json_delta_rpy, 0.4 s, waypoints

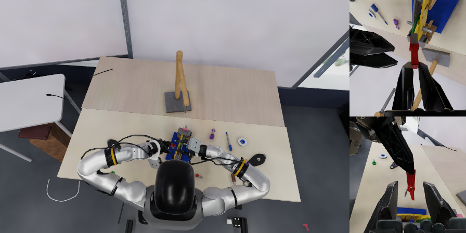R 230 -1 207, 24 92 -31, 97 -21 15, 34. L 238 40 207, 50 -55 -67, 25 83 -50, 9. Camera -91 8 1041, 49 1 -87, 7 -100 2

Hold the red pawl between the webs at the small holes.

{"right": {"position": {"x": 5.5, "y": 21.0, "z": -11.6}, "rotation": {"roll": -0.4, "pitch": -0.8, "yaw": -0.4}, "grip": 0.43}, "left": {"position": {"x": -0.1, "y": -0.2, "z": -0.1}, "grip": 0.00}}
